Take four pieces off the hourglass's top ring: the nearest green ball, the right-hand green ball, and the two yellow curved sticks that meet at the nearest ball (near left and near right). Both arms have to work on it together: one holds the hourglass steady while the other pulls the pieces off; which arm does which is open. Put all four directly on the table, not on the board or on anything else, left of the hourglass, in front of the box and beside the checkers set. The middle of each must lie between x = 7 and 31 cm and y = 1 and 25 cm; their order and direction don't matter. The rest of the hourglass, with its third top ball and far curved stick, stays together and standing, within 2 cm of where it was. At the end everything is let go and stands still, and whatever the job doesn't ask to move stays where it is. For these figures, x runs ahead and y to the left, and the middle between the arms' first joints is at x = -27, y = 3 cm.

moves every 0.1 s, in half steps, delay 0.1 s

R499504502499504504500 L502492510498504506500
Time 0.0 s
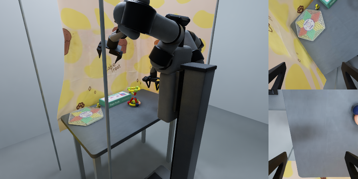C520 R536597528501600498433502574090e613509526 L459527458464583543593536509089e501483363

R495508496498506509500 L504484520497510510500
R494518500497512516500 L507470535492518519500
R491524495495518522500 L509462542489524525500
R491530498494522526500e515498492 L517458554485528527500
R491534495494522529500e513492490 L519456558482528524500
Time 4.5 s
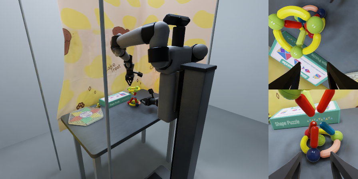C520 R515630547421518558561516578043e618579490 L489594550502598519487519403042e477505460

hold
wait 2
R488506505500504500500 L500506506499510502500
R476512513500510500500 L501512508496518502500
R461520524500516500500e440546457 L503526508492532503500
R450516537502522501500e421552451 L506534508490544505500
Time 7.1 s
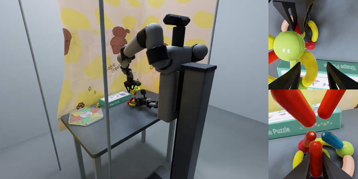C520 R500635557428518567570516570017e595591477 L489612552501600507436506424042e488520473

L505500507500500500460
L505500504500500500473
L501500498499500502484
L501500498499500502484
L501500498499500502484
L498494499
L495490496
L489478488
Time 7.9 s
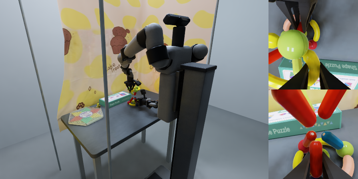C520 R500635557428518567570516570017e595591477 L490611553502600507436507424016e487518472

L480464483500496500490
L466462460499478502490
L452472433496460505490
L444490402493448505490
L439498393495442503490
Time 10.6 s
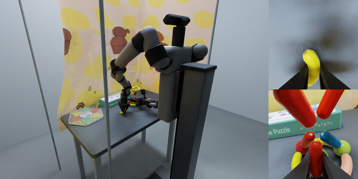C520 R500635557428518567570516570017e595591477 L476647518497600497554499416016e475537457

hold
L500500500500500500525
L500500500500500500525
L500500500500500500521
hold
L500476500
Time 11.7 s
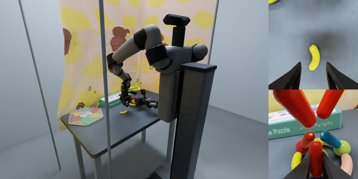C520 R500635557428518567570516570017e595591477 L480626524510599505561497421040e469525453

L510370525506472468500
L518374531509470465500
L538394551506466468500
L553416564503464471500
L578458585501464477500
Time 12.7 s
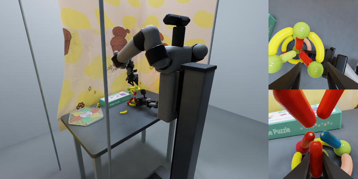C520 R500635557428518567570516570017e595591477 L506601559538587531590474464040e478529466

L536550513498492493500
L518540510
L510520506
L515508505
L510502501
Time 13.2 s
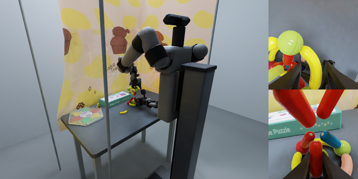C520 R500635557428518567570516570017e595591477 L510609562538587532591472468040e484535470

L504502498
hold
hold
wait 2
L501502498498502499460
L501502498498502499460
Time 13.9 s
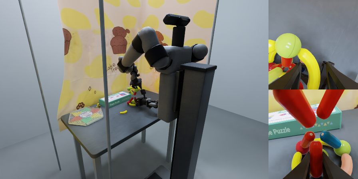C520 R500635557428518567570516570017e595591477 L510610562539587532590471468025e485535471

L503498500500500500475
L497500500502500501483
L496500499502500501483
L502498501500500500483
L505492504
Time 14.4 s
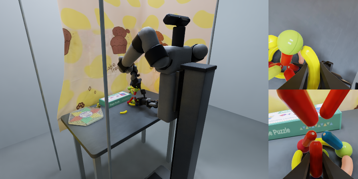C520 R500635557428518567570516570017e595591477 L511610562540586531590470468017e485534471

L503488503
L503472500
L503456500
L478436489502502501490
L450434473499500504490
L399464448498498509490
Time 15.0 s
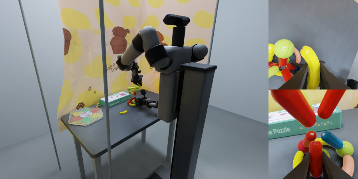C520 R500635557428518567570516570017e595591477 L510598560540586531589471465017e480531467

L377488435498498509490
L374504426495498506490
L381506430498498506490
L389520437499500507490
L391538436498502509490
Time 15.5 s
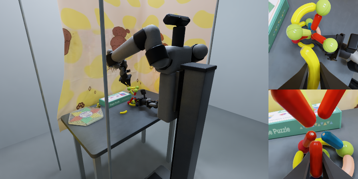C520 R500635557428518567570516570017e595591477 L481597545534589532591477466017e468526454

L412574443496502507490
L433600456496500507490
L462624468496500505490
L485634477497502503490
L503626490499504502490
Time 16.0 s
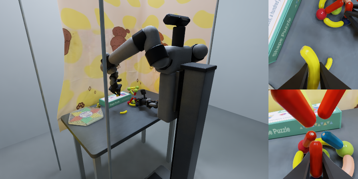C520 R500635557428518567570516570017e595591477 L463621536526591531593485466017e466531449

L509616492497504500490
L510590495
L508568497498500499490
L509546502
L509534502
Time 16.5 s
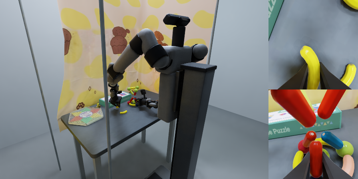C520 R500635557428518567570516570017e595591477 L463643534524592529593487465017e472543454

L508522499
L507514498
L503506500
hold
L504502501
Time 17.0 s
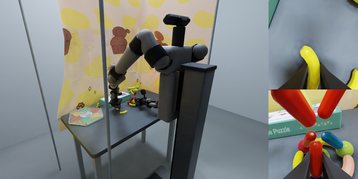C520 R500635557428518567570516570017e595591477 L464646535525592529593486465017e474545456

L504502498
L504502498
hold
hold
hold
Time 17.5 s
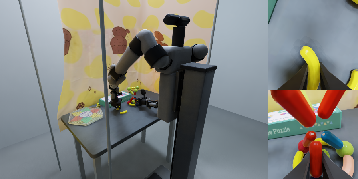C520 R500635557428518567570516570017e595591477 L464646535525592529593486465017e475545456

hold
L500500500500500500525
L498500499500500500525
L500498500500500500521
hold
L500478500
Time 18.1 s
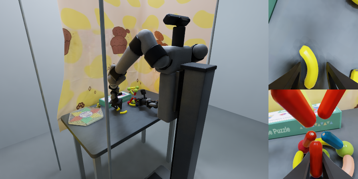C520 R500635557428518567570516570017e595591477 L464646535526592529593485465040e474543455

L500456500
L504424501501518508516
L497404497501534517516
L506386500503544518509
L513376500503550518500
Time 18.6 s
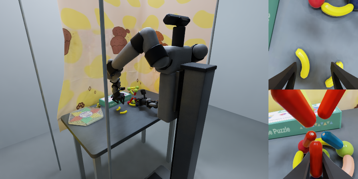C520 R500635557428518567570516570017e595591477 L470628536526593525583491445055e469533452

L514380502504552520500
L515382505506554521500
L520398504506554521500
L526410509506554521500
L545426518504554520500
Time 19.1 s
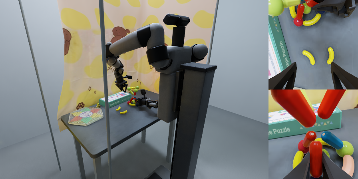C520 R500635557428518567570516570017e595591477 L477601538521596518548505412055e467514451

L565436526504554520500
L588468541504554520500
L613494552504558517500
L603528546503556515500
L577546536503550518500
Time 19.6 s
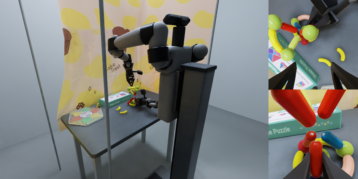C520 R500635557428518567570516570017e595591477 L497594548512598514500514401055e474508458

L541562519500536513500
L519566508499524507500
L506556502499512504500
L504546501
L505526504
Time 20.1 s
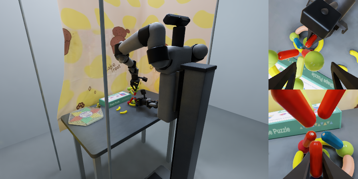C520 R500635557428518567570516570017e595591477 L501607550507599511481512403055e480515466

L507514504
L503506503
L499504502
hold
hold
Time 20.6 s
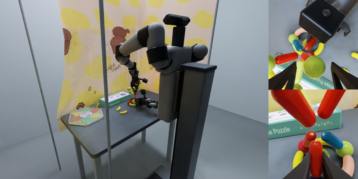C520 R500635557428518567570516570017e595591477 L502609551508599511480513403055e481517467

hold
hold
hold
L502504501500500500460
L502508501501500498460
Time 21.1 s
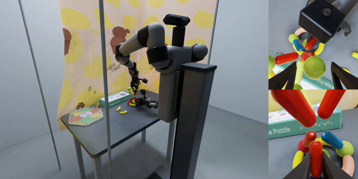C520 R500635557428518567570516570017e595591477 L501609551507599512480513403041e481517467

L503506500501500498460
L501504498500500500468
L501502498500498500468
L501502498500498500468
L500498497
L500492497
L492476491
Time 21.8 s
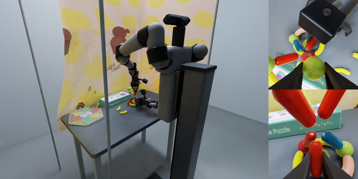C520 R500635557428518567570516570017e595591477 L502610551507599512480513403033e480516466

L489460485
L459462462497490503490
L428472439495480506490
L401490416491474508490
L392496411492474509490
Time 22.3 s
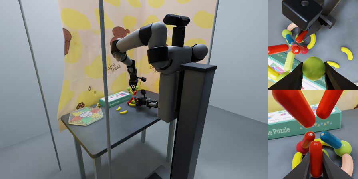C520 R500635557428518567570516570017e595591477 L493604540504599509487510401033e475509458

L392500408492474509490
L398502407494472508490
L405524414492470509490
L411548416491468511490
L440584438491470508490
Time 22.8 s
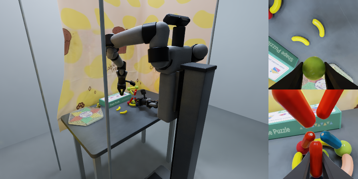C520 R500635557428518567570516570017e595591477 L468609518493600503509503400033e468507447

L462614455490470505490
L479624472490474505490
L503622484490480505490
L507594495495486503490
L505572497497490503490
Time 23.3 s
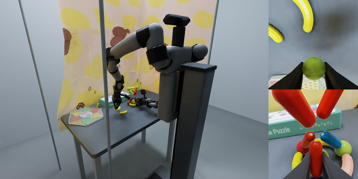C520 R500635557428518567570516570017e595591477 L461638510489599492529496404033e468523450

L500546503500494503490
L500532506
L500518506
L502510504
L500502506
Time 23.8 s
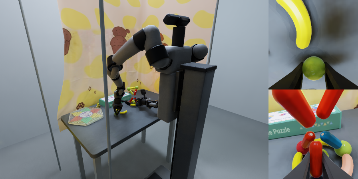C520 R500635557428518567570516570017e595591477 L461646509487599492532496405033e471531453

L500498506
L502498504
L502498504
L502498504
hold
hold
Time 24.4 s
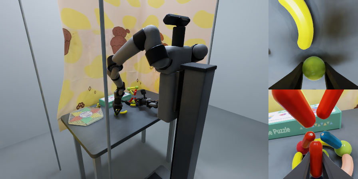C520 R500635557428518567570516570017e595591477 L461645510487599492532497405033e471531453

hold
L500500500500500500525
L500500500500500500525
L500500500500500500522
L500500500500500500505
L500478503
L500458503
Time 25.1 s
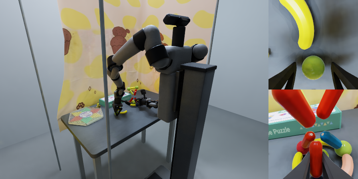C520 R500635557428518567570516570017e595591477 L462645510488599493531497405055e470529452

L503422515503502497500
L496400520504504495500
L497386529505508494500
L506380539508510494500
L515380547509510492500
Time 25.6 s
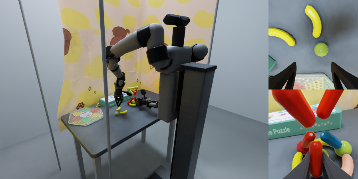C520 R500635557428518567570516570017e595591477 L465621519492600500524502403055e468516450

L518382547508512491500
L530398557509512489500
L539410568509512489500
L560436580509514489500
L574458589509514489500
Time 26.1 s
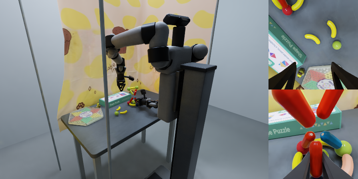C520 R500635557428518567570516570017e595591477 L473597536502599511514511402055e471506452

L586484594509516489500
L588504591506516490500
L588518588506514490500
L592516592506514490500
L585530583506514490500
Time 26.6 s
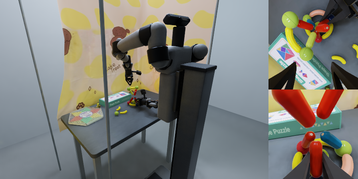C520 R500635557428518567570516570017e595591477 L492595562512597520504520402055e481513466

L580546573506514490500
L554562541504510493500
L534566516501506496500
L519552508
L509538508
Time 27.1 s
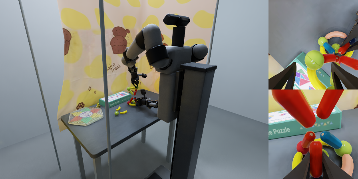C520 R500635557428518567570516570017e595591477 L503608572518596523498524403056e493524477

L510522506
L515510505
L507504501
hold
L496502499
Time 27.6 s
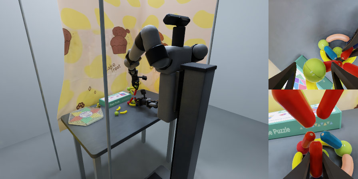C520 R500635557428518567570516570017e595591477 L504610573519596523497524403056e497526479

hold
hold
hold
hold
L500500500500500500460
L500500500500500500460
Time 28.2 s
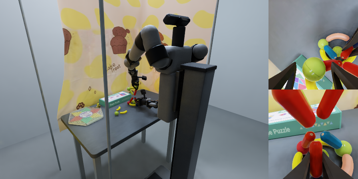C520 R500635557428518567570516570017e595591477 L504611573518596523498524403042e497526479

L500500500500500500460
L498504499500500500468
L498502499500500500468
L498502499500500500468
L500496503
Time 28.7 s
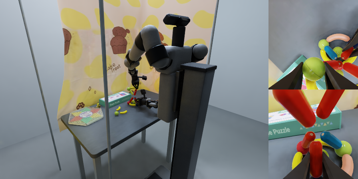C520 R500635557428518567570516570017e595591477 L504610573519596523497524403033e497525479

L503490505
L500474506
L499456510499500502490
L478432489499496504490
L455420464498490506490
L411444432495486512490
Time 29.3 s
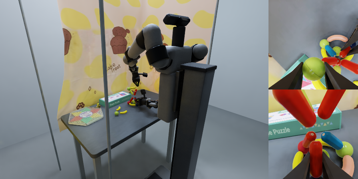C520 R500635557428518567570516570017e595591477 L506600570519596521497522403033e491519475

L374468416497482513490
L373492405495482512490
L385496407495484509490
L393494409495486509490
L395494411497484510490
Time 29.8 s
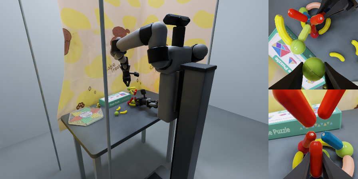C520 R500635557428518567570516570017e595591477 L478597549508598519507518402033e475509459

L396508409497484510490
L399520412497484510490
L416554423495482509490
L431582436495482509490
L460614455495486509490
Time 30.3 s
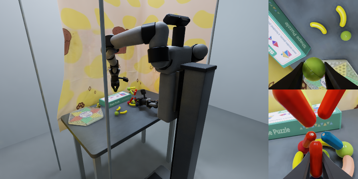C520 R500635557428518567570516570017e595591477 L455606529497599516520517403033e468509448

L478632468494486508490
L495630485494488508490
L504624493495490506490
L505596497497494503490
L503574497497494503490
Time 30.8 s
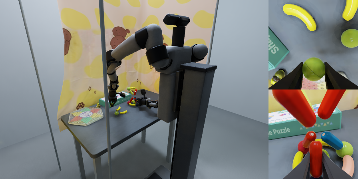C520 R500635557428518567570516570017e595591477 L450638522489599510529512405033e470526453

L502546504
L506534508
L506520508
L505510507
L503500508
